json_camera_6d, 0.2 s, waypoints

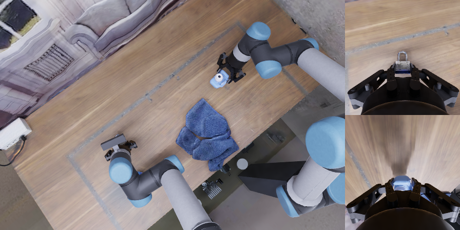R 234 -177 1165, -26 42 87, 66 74 -16, 53. L -221 133 1122, -18 -18 97, 90 -42 9, 40. Camera 1176, 0 -20 -98
{"right": {"position": [0.234, -0.177, 1.165], "rotation": [0.708, -0.530, 0.466, 0.656, 0.738, -0.158], "gripper": 0.053}, "left": {"position": [-0.221, 0.133, 1.122], "rotation": [-0.387, -0.891, -0.237, 0.904, -0.417, 0.092], "gripper": 0.040}}

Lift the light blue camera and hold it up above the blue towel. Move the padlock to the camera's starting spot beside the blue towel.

{"right": {"position": [0.234, -0.176, 1.166], "rotation": [0.702, -0.540, 0.465, 0.664, 0.732, -0.152], "gripper": 0.013}, "left": {"position": [-0.222, 0.125, 1.088], "rotation": [-0.383, -0.890, -0.247, 0.906, -0.414, 0.086], "gripper": 0.000}}
